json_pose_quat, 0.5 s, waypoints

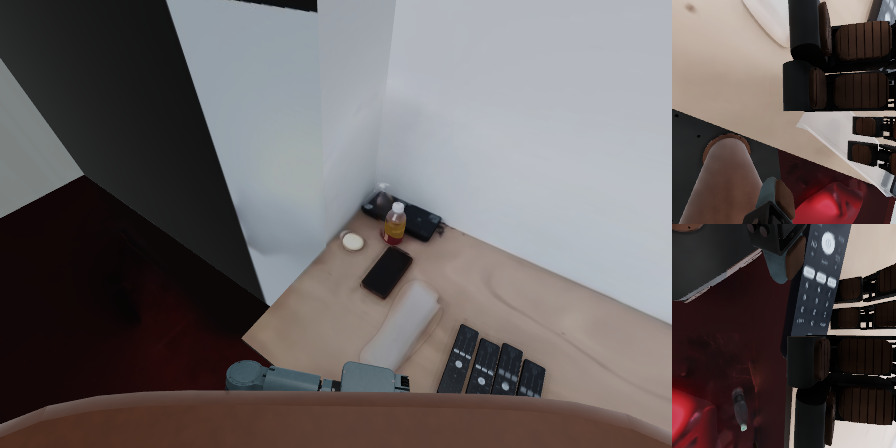R -20 -331 26, -2 -14 -99, -43 90 -12, 39, tips -66 -72 107, -81 -125 116, -57 -134 114, -14 -81 61, 6 -92 52. L 157 -89 36, -15 0 -99, 21 -98 -3, 77, tips -77 69 112, -89 154 115, -68 171 112, -12 83 62, 8 92 53. Base. Camera 59 -1 712, 68 1 -73, 1 -100 0
{"right": {"position": [-0.020, -0.331, 0.026], "rotation": [0.026, 0.218, -0.973, 0.066], "gripper": 0.039, "thumb": [-0.066, -0.072, 0.107], "index": [-0.081, -0.125, 0.116], "middle": [-0.057, -0.134, 0.114], "ring": [-0.014, -0.081, 0.061], "little": [0.006, -0.092, 0.052]}, "left": {"position": [0.157, -0.089, 0.036], "rotation": [0.009, -0.991, -0.108, 0.074], "gripper": 0.077, "thumb": [-0.077, 0.069, 0.112], "index": [-0.089, 0.154, 0.115], "middle": [-0.068, 0.171, 0.112], "ring": [-0.012, 0.083, 0.062], "little": [0.008, 0.092, 0.053]}, "base": [0.000, 0.000, 0.000]}

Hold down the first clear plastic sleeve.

{"right": {"position": [0.015, -0.298, 0.019], "rotation": [-0.002, 0.218, -0.975, 0.049], "gripper": 0.000, "thumb": [-0.067, -0.072, 0.107], "ring": [-0.014, -0.081, 0.062], "little": [0.006, -0.092, 0.053]}, "left": {"position": [0.156, -0.089, 0.035], "rotation": [0.010, -0.991, -0.108, 0.075], "middle": [-0.068, 0.172, 0.112], "ring": [-0.012, 0.082, 0.061]}, "base": [0.000, 0.000, -0.001]}
